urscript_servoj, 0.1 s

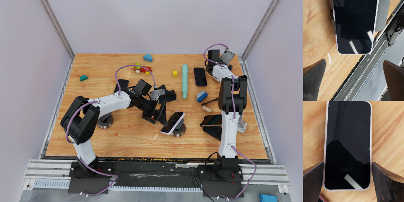R joints 0 138 108 -20 34 32, 579 -380 26, 53 -56 -64, -71 -71 3, 74. L joints -38 102 66 -26 41 -20, 216 -19 93, -13 -74 -66, -43 -56 71, 90. Camera -182 2 959, 51 2 -86, 2 -100 -1
servoj([0.0039, 2.4132, 1.8855, -0.3547, 0.5928, 0.5610]) # right
rq_move(49) # right
servoj([-0.6707, 1.7834, 1.1493, -0.4477, 0.7135, -0.3490]) # left
rq_move(2) # left

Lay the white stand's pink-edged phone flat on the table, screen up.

servoj([0.0198, 2.4255, 1.8485, -0.2528, 0.6745, 0.5964]) # right
rq_move(116) # right
servoj([-0.6707, 1.7834, 1.1493, -0.4477, 0.7122, -0.3490]) # left
rq_move(1) # left
